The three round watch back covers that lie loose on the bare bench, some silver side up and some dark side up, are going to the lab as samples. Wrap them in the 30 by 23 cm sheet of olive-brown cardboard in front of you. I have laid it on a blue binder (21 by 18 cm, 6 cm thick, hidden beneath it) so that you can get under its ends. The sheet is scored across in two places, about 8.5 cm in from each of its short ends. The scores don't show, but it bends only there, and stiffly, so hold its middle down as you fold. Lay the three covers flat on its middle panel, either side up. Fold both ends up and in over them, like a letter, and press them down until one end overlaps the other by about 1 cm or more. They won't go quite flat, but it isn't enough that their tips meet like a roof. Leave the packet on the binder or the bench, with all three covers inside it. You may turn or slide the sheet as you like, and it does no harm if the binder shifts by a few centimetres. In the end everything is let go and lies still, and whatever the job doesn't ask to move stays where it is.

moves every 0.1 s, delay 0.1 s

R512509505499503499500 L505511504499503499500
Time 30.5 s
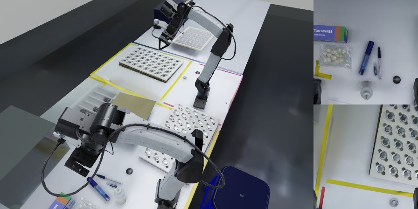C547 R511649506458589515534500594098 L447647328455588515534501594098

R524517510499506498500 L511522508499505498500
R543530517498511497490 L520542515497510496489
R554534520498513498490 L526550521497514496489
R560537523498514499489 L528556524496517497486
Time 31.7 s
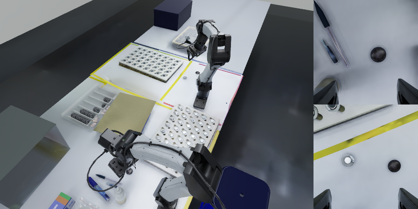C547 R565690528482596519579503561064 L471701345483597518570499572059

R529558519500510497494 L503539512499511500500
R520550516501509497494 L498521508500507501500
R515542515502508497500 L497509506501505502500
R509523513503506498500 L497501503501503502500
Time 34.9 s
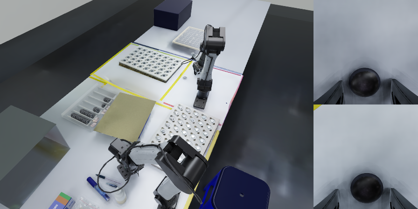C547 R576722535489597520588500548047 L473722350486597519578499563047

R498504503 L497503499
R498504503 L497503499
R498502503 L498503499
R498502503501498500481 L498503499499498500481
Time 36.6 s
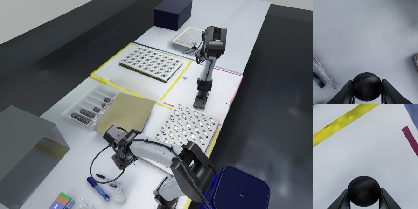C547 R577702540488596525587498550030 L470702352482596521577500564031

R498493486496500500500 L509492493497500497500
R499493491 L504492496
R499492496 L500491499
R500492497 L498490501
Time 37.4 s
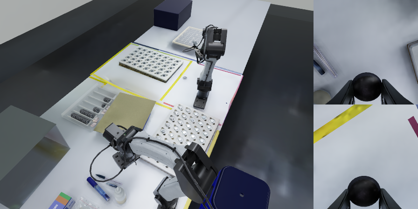C547 R576699536488597521587500550030 L472699350485597519576499564031

hold
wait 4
L496491511501500501500
L493481521
L485475544502500502500
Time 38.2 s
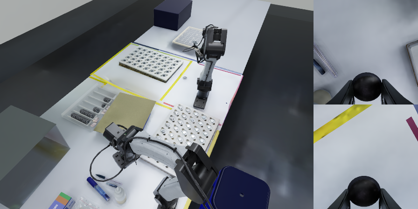C547 R576699536488597521587500550030 L472698352485597519577499564031

L480476561503499502500
L478489571502498501500
L475497575503497502500
L471502577503495503500
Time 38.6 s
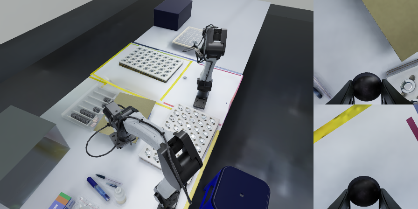C547 R576699536488597521587500550030 L467690371484596522579499561031

L470502579504495504500
L469501581505496504500
L469501581505496504500
R493491493499497500500 L470504580504497504500
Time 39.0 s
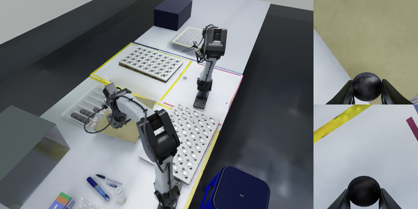C547 R576699536488597521587500550030 L458690397481595525579499562031

R486481485499495500500 L472508578504497504500
R471474468500490501500 L479523562501497502500
R460472452499487501500 L484537547499497501500
R451483438497486501500 L490545528498498500500
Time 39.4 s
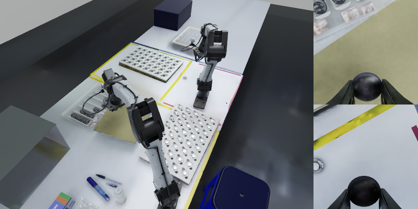C547 R570692533487596524582497557030 L450691422477592531578499563031

R450496431494487500500 L492546519
R452508428492489499500 L494534512
R455512430491492498500 L496525508
R457512434492494497500 L498522505
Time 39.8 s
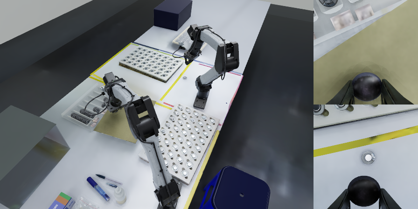C547 R550687513479596521564497576030 L448701427477593530577499563031

R458510439494497497500 L498522504
R459510442496499497500 L499521502
R459509446498501497500 L500521502
R456508450499501497500 L500521501497499500514
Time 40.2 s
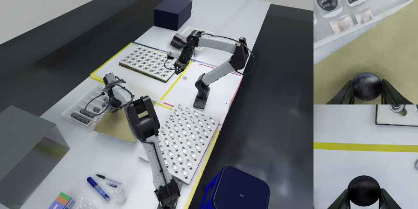C547 R533688489476597511545501589030 L447702428476592531577499564031

R449504454501501499500 L500520501497499500511
R443499454502500503500 L500506501498503500507
R441498453502498505500 L501491501500507501500
R440498451501496505500 L503471489503513502500
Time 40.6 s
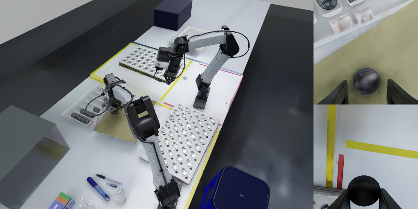C547 R516690468481598507533499594030 L447703428476592531578499563042

R440499451501494504500 L505453478506519503500
R440500449501491504500 L511447453510523504500
R441501448501490503500 L511448435512524505500
R442501448501489503500 L513458425513526505500
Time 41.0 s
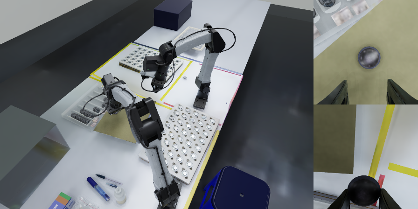C547 R500690452479598504523500597030 L450694418480591536586499551042

R442502448501488502500 L513466430514528506500
R445506449502487501500 L516473434514529506500
R448509449502486500500 L519475436513530506500
R461523459503488499500 L518478449512527505500
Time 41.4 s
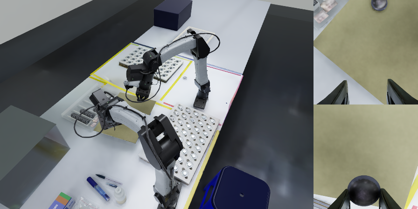C547 R479689432474597500509503600030 L453684390485586548594497535042

R472535470503491497500 L519482460510525504500
R485542484503494496500 L519491480507520502500
R488542490502497498500 L517497493505515500500
R492531495 L514499501504510499500
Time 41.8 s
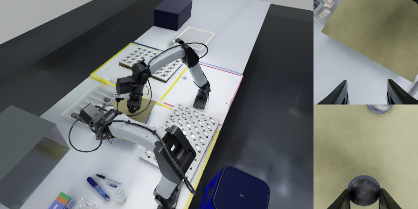C547 R471698422477597500501500600030 L455679377489582557598500518042

R495523497 L510498502504507499500
R498520499 L509498501503505499500
R500520500 L508498501503504498500
R501519501502499498500 L506498500502503499500
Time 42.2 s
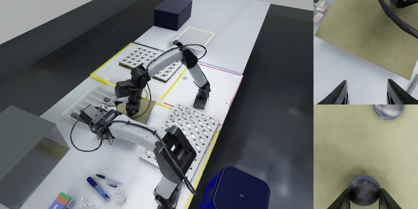C547 R469701421475597499500501600030 L456679377493581558599500513042

R502518502502499498500 L503497500
R502517502502499497514 L501498499
R502517502502499497512
R502516502502499497507
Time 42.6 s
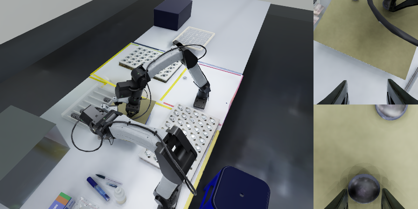C547 R468702420474597499500502600038 L458679377495580560599499510042

R502516502502499497500
R503514502502499498500
R502509502
R501503501
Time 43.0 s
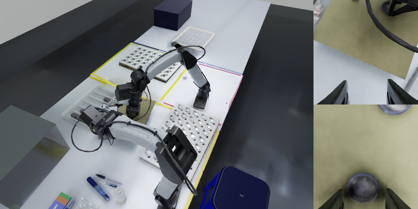C547 R469705421476597500500500600042 L458679377495580560599499510042

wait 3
R500487501500502500500
R500472501500503500500
R509457512500507500500
R517446522500509500500
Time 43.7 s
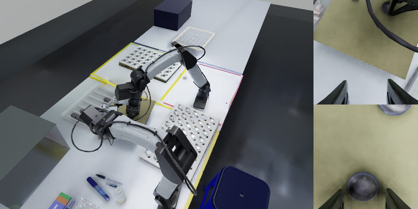C547 R469703420476597500499500600042 L458679377495580560599499510042

R537459545501512499500
R550465561500513501500
R557476573500514502500
R551481571499514504500
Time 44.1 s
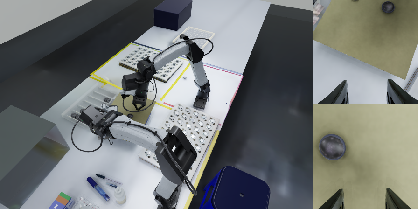C547 R481696433480598503507498600042 L458679377495580560599499510042

R545485565499512505504
R544488563499511506500
R545489563499510505505
R547489563499509505500
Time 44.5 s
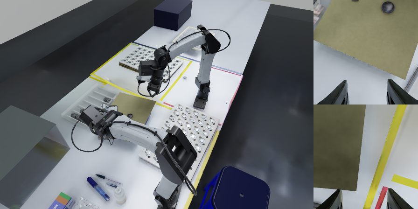C547 R499695456481598506522498598046 L458679377495580560599499510042

R547490561499508504500
R550493560499507503500
R553495558499505502500
R555496557499504500500
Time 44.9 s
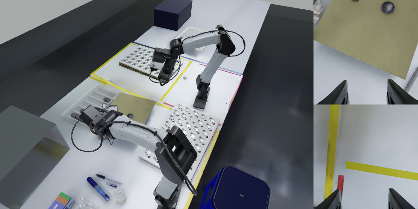C547 R514694478477597510536499593048 L458679377495580560599499510042

R556497555499502500500
R556498554498501499500
R554503551498499500506
R551507548498498500506
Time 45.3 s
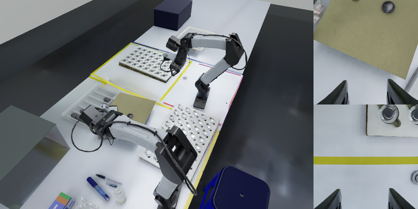C547 R533695502480597514551498586049 L458679377495580560599499510042

R541521538498496502505
R530533533499496503500
R515537522500495504500
R505532518503496505500
